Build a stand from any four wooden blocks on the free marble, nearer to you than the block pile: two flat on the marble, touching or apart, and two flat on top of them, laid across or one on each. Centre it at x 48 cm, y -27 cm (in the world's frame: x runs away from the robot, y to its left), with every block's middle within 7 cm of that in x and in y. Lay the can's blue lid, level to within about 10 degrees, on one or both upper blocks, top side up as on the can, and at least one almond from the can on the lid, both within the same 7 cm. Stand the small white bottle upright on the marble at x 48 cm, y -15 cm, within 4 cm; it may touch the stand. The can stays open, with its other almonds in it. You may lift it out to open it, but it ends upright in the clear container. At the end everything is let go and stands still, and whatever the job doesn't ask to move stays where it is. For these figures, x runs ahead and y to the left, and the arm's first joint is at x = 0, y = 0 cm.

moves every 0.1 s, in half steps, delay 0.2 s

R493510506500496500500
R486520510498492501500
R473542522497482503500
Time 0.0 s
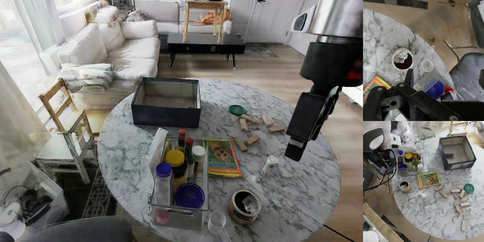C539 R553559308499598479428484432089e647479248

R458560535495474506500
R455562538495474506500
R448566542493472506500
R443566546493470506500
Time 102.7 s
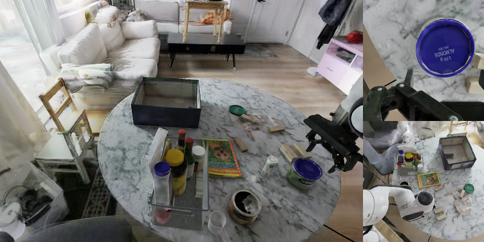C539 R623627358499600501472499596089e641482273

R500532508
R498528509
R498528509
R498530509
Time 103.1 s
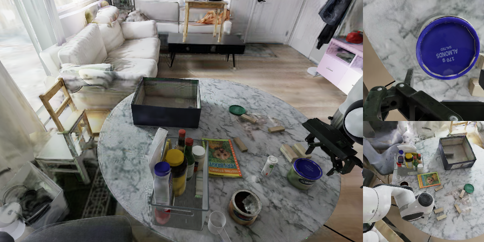C539 R624630358499600501472499596089e638483275

R498528509
R500526508
R500522508
R500518508
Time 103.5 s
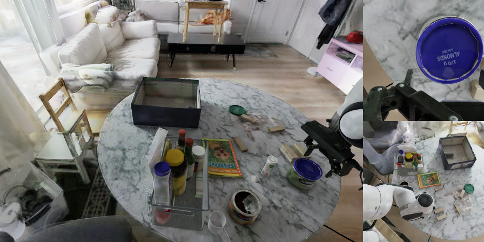C539 R623632358499600501472499596089e636484277

R499514511
R499512511
R499512511
R499512511
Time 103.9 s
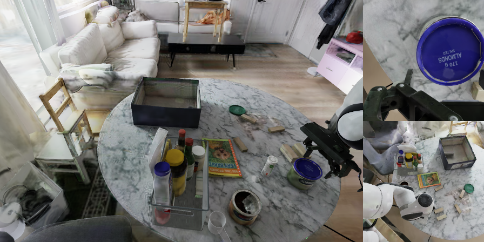C539 R623633358500600501472499596089e635484278

R499512511
R501512510
R501512510
R501510510
R501508510
R501508510
R501506510
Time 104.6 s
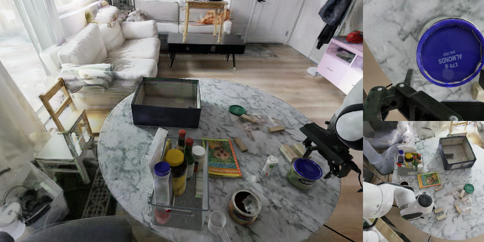C539 R623634358500600501471499596089e634484278

R501506510
R501506510
R501506510
R501506510
R503506510
R502506508
R503504503
hold
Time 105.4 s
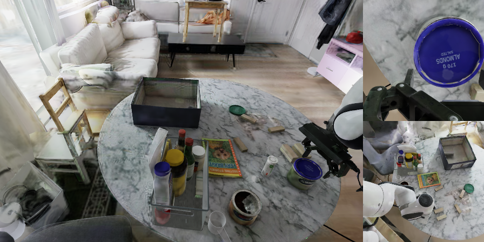C539 R623634359500600501471499596089e633485279

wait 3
R491498496
R479498494
R470498490
R461498487
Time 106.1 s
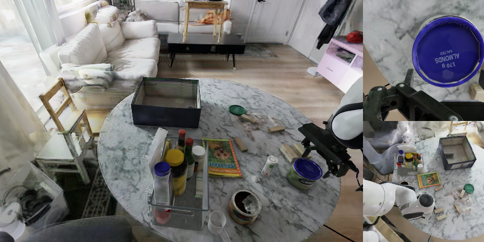C539 R623635359500600500470500595089e632485279

R458498485
R458498485
R471498488
R483496492
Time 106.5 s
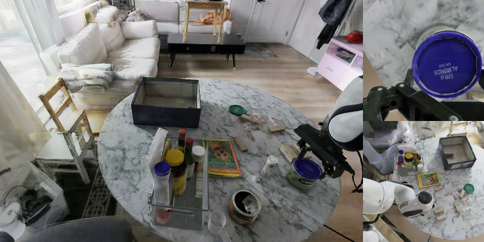C539 R619635358500600500469500595089e632485279

R492496494499506498485
R494496495499506498485
R494496495499504498488
R496498495499504498488
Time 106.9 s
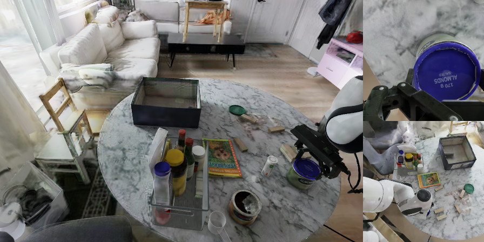C539 R616635358500600500469500595086e631485279

R496498495499504498488
R496498495
R496498495
R496496495
R496496495
R501502496
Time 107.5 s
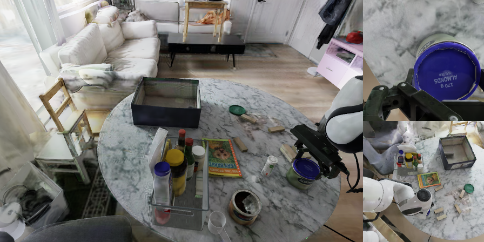C539 R616635358500600500470500595086e631485279

R507506494
R508512493
R510516493
R510516493499492498490
R510516493499484498490
R510516493499468498490
R510516493499454498490
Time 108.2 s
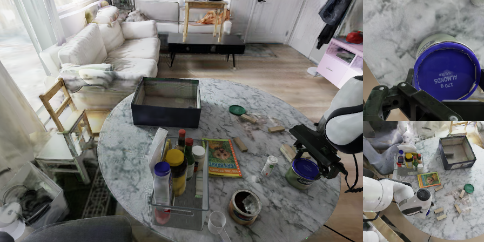C539 R615635357500600500470500595086e631485279

R513516494499446498490
R513514494499442498490
R513512494499442498490
R513510494499440498490
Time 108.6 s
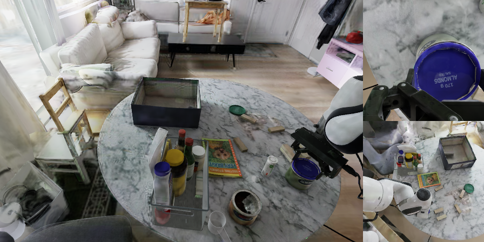C539 R615635357500600500451500587086e631485279

R513510494499440498490
R513508494499438498490
R513506494499438498490
R511506495499438498490
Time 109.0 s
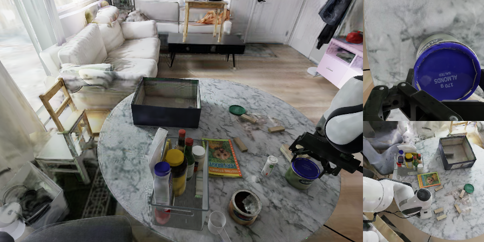C539 R615635358499600500429500570086e631485279

R511506495499432498490
R510506493499426498490
R510506493499422498490
R510506493499420498490
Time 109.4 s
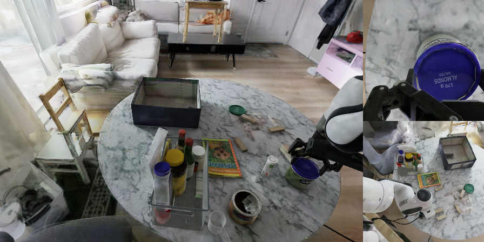C539 R615635358499600500413499549086e632485279

R510506493499420498490
R510506493499420498490
R510506493499420498490
R510506493499418498490
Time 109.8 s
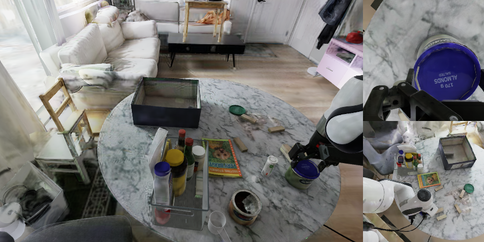C539 R615635358499600500400499509086e632485280

R510506491499418498490
R510506491499418498490
R512506490499418498490
R512506490499418498490
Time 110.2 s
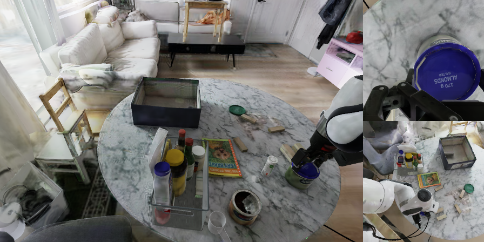C539 R615635358499600500403499475086e632485280

R512506490499420498490
R512506490499420498490
R512506490499442498490
R512506490499464498490
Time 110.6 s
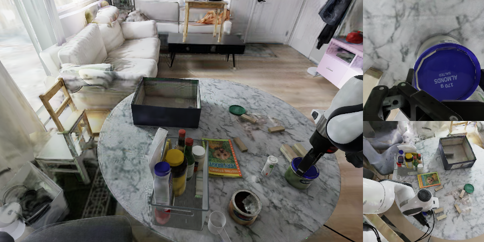C539 R615635358499600500424500436086e633485280

R512492492499480498490
R512478492499488498490
R512448492499492498490
R510418493500494500490
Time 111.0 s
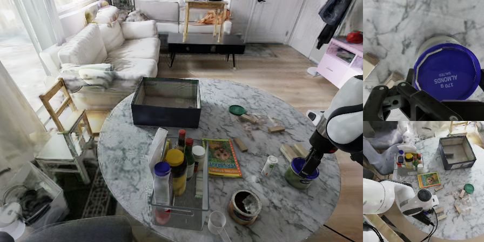C539 R615635358500600500436500423086e634485280

R510408493
R510412493
R512438490
R511462488
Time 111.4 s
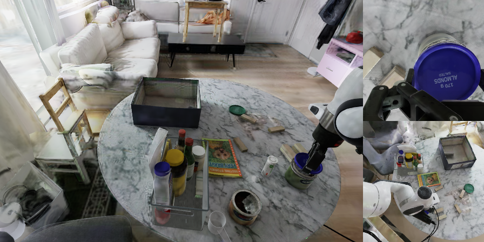C539 R615627358500600500439500421086e637483275

R511482488
R513492488
R513494488
R513494488
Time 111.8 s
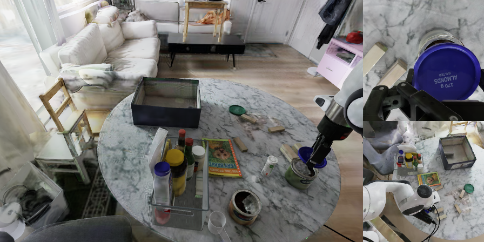C539 R615622359499600501439500421086e641481271

R513494488
R513494488
R511494488
R510494491
R506494492
R504494493
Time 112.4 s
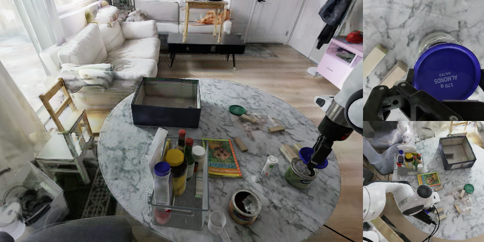C539 R616622358500600500439500421086e641481271

R504496493
R504496493
R505496494
R505496494
R505496494
R505496494
R503496495
R503496495
R501496496
R501496498
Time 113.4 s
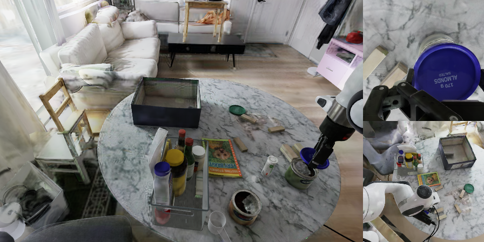C539 R616622358500600500438500421086e642481270

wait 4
R506500513
R510502526
R516504556
R522508581
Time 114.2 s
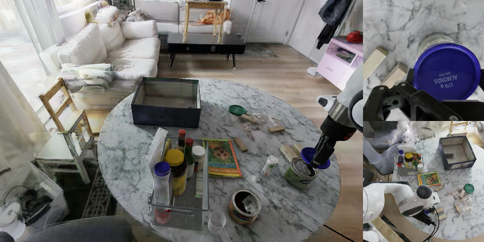C539 R617621358500600500438500421086e642481270

R522512596
R521520606
R520528613
R519532615496496499490
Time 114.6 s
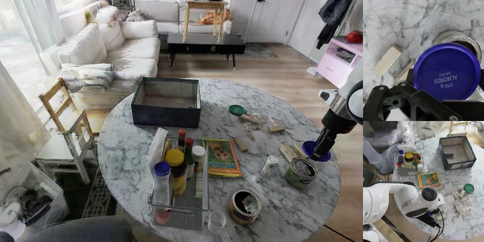C539 R621620365500600502437501422086e641482273

R517550610496496499490
R516566604496496499490
R506562577496496499490
R498572557496494499490
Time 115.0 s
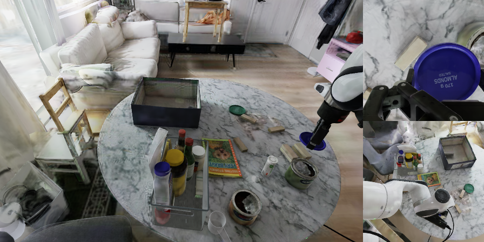C539 R625621379500600501437501423086e636486283

R489576541498494501490
R484564532
R483562528
R485560527
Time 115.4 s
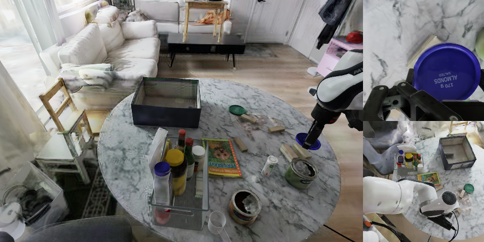C539 R628629384501600499437500422086e631491291

R485550527
R486550525
R486546525
R486542525
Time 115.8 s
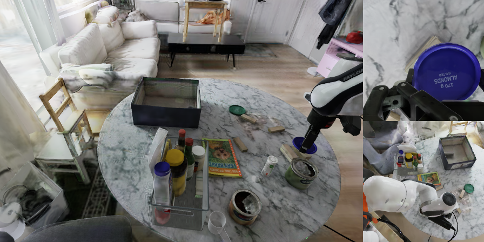C539 R627634385502600498437500422086e630493295

R486542525
R486542525
R486538523
R486538523
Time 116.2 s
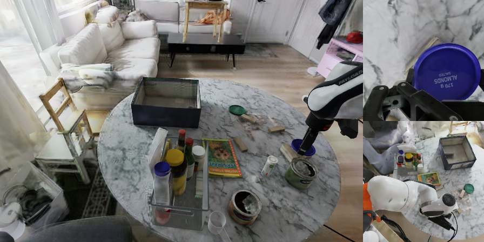C539 R627637385502600498437500422086e629495297

R486538523
R486536523
R488534522
R488530522
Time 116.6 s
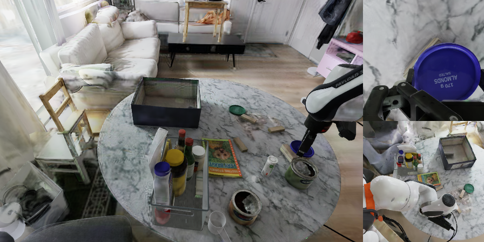C539 R627639385502600498437500422086e628496298

R488528522
R486526523
R486524523
R485524521
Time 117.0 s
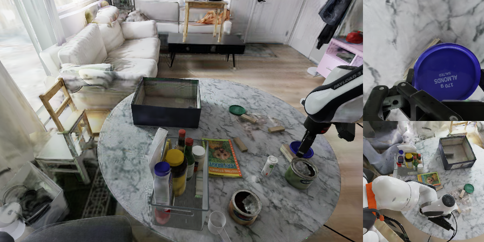C539 R627640385502600498437500422086e628497299

R487524520
R487524520
R487524520
R487524520
R487524520
R490522517
R493518512
R496510507
R499502504
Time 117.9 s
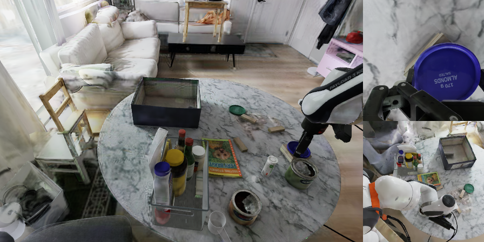C539 R626642387500600500438500421086e627498300

hold
hold
hold
R499502498500500500514
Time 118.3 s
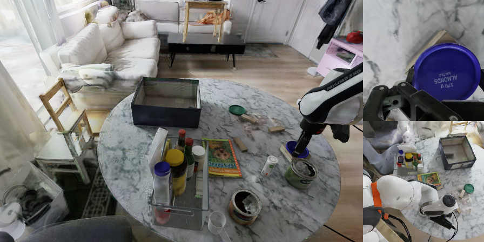C539 R626643388500600500439500421086e627499301

hold
hold
hold
hold
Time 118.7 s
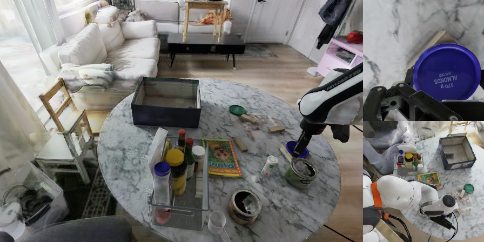C539 R626644388500600500439500421089e627499302

R500496500
R499496498
R499496498
R499496498
R499496498
R500482500
R500468500
R500440500
R501416496
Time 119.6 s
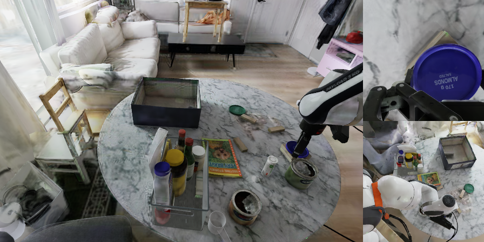C539 R626644388500600500439500421089e627499301

R495384476496500499460
R489362455495502497460
R473386429495504497460
R463418402495504497460
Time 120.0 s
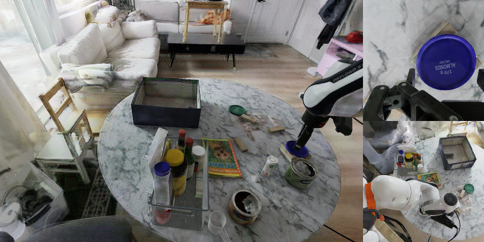C539 R625634390499600502440501420080e629495297

R457454381493504498460
R474478395493504498460
R478486402495504497460
R484486415497504497467
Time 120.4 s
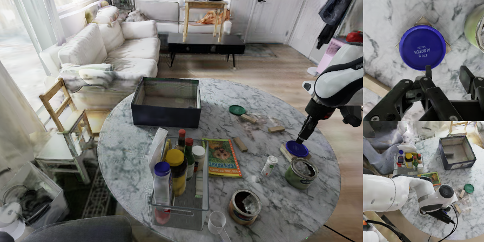C539 R618623383499600502440501420039e632488287

R484486423499504496477
R484486432499504498487
R486486439
R489488447
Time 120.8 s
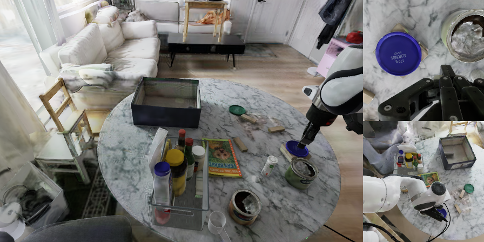C539 R614622373499600500439499421001e634485281

R493488454
R494490458
R495490462
R493490462
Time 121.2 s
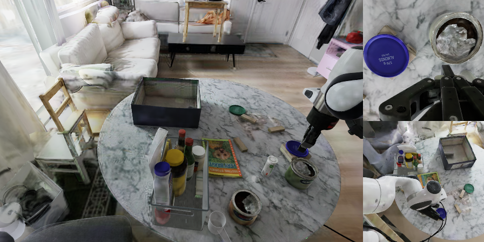C539 R611621368499600499439498421000e636484278

R493490462
R497492468
R500492473
R504494478
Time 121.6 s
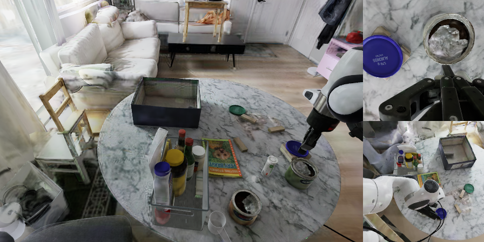C539 R610621365499600499439498421000e636483276

R505494480
R505494482
R505494482
R505494482
R505494482
R505494482
R503494482
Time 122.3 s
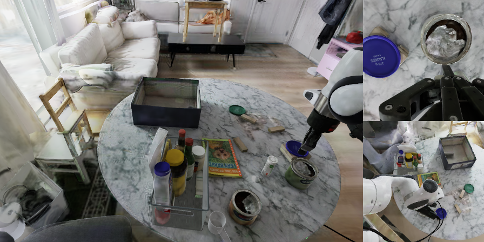C539 R610621365499600499439499421000e637483275

R502494487
R502496493
R504498499
hold
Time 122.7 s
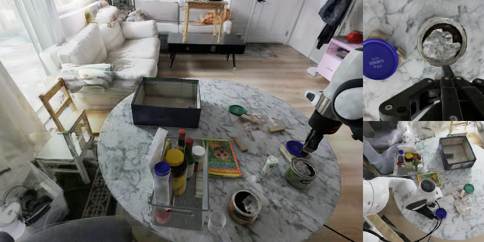C539 R610620362500600500438499421000e638482273

R504500501
R504502501
R504502501
R504500501
R502500501
R503500503
R503500503
R503500503
R504502501499504498500
R506502498499510498500
R510506491497524497500
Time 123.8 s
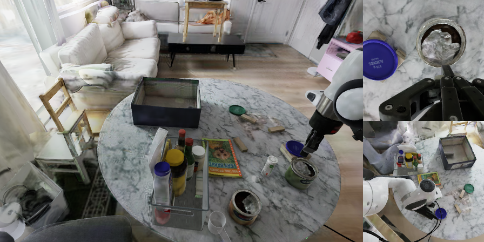C539 R610620362500600500438500422000e638482273

R513508486494534495500
R515510481493544496500
R517512478490548495500
R520512475490552495500
